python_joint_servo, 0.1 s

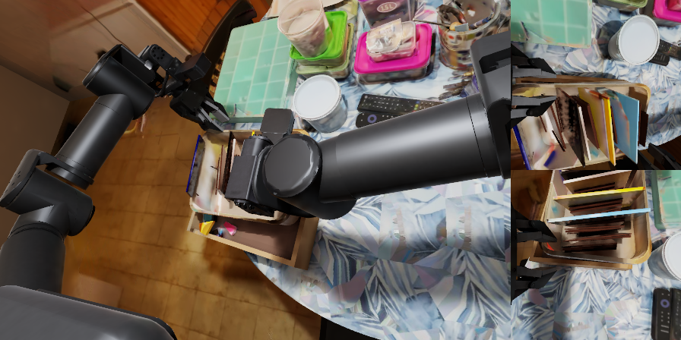R joints -76 -15 100 -112 -159 -13 -70, 292 123 172, 1 23 -97, -5 -97 -23, 42. L joints -70 49 -75 -62 6 8 -92, 489 335 176, -27 -29 -92, -96 9 25, 29. Camera 156 -173 743, 29 53 -79, 16 -85 -51
right.servo_j([-1.331, -0.265, 1.737, -1.953, -2.781, -0.223, -1.227])
right.gripper.move(0.042)
left.servo_j([-1.214, 0.852, -1.303, -1.074, 0.111, 0.132, -1.598])
left.gripper.move(0.029)

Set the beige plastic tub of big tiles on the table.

right.servo_j([-1.314, -0.250, 1.758, -1.913, -2.769, -0.206, -1.204])
left.servo_j([-1.232, 0.849, -1.385, -1.047, 0.158, 0.107, -1.552])
